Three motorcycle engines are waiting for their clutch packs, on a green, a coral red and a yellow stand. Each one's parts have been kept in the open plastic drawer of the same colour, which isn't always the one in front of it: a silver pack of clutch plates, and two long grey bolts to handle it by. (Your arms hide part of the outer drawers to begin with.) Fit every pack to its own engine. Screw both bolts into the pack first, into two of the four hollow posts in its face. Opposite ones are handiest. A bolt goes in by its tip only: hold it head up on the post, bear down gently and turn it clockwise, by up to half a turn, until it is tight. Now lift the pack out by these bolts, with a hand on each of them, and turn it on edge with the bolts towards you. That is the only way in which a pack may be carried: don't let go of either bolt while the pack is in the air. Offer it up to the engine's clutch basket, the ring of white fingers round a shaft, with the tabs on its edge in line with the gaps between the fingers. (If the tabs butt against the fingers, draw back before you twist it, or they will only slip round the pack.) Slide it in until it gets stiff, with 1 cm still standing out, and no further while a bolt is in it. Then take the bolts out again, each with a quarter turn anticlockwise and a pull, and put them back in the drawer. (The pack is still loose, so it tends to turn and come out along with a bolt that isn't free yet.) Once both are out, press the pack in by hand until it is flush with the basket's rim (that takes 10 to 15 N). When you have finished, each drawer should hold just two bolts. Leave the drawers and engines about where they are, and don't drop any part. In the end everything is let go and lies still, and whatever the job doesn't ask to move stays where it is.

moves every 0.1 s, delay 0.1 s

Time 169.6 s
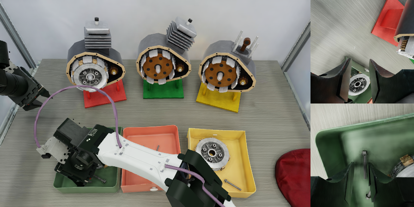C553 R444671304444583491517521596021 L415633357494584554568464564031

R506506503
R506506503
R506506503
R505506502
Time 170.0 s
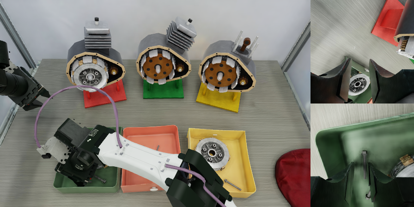C553 R444671304444582491516521596021 L415633357494584554568464564031

R505506502
R505505502
R505505502
R505505501
R505505501
R505505501
R505505501
R504505501
R504505500
R504505500
R504505500
R504505500
R504504500
R503504500
R503504500
R503504500
R503504500
R503504500
R503504501
R503504500
R503504500
R503504500
R503505500
R503506500
R503506500500500498479
R503506500500500498479
R502505498499499498488
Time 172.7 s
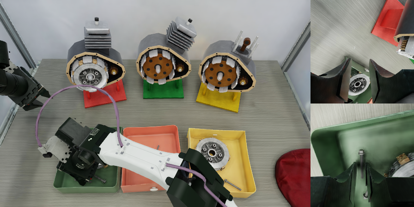C553 R445671306444583494518519597004 L415633357494584554568464564031

R499504493
R499504493
R499504493
R498503493
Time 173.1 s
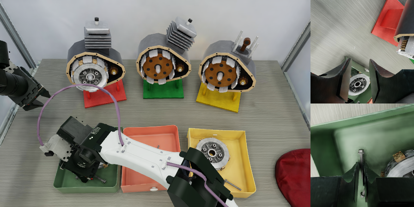C553 R445671306445583494517519597004 L415633357494584554568464564031

R498504493
R498503493
R498503494
R499503496
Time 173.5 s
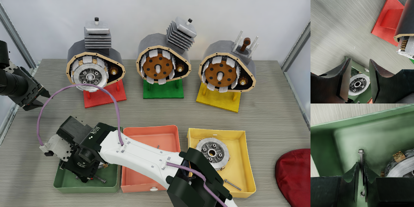C553 R445671306445583493517519597004 L415633357494584554568464564031

R499503496
R499503497
R499503497
R500503498
R500503498
R500503498
R500503498
R500503498
R500503498
R500503498
R500503498
R501498498 L507501494496499494500
R503492499 L514502488492497487500
R506484499 L520503482487495482500
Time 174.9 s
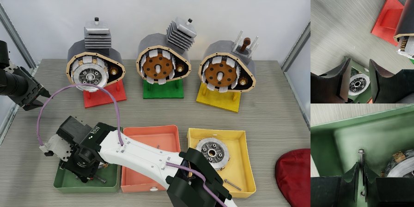C553 R445671306445583493517519597004 L416633356496584554567462564031

R509475500 L524506477484494478500
R510464503501499504496 L526508473481493476500
R511454506502497508496 L526509470480493475500
R509444515506494515496 L527507470480493474500
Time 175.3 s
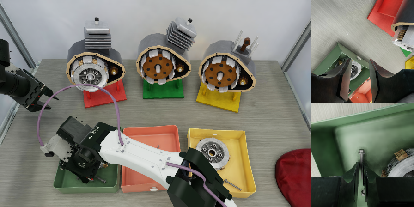C553 R448672305447585491517520596004 L422633353510590543556459572031

R503433527509493523497 L527506470480493474500
R494433528510494524497 L519504476484494480500
R483433526511496524497 L511502482489495487500
R474434519511496523497 L505500487493497492500
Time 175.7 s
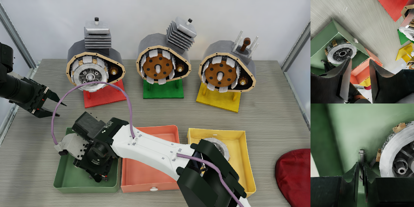C553 R456671308448585488514522596004 L428635348524592532546460579031

R472435512510496522497 L501499490495498495500
R475426521511495527497 L506500486491496491500
R475426520511496527497 L505501487492497491500
R477428520511497525497 L504501489493497493500
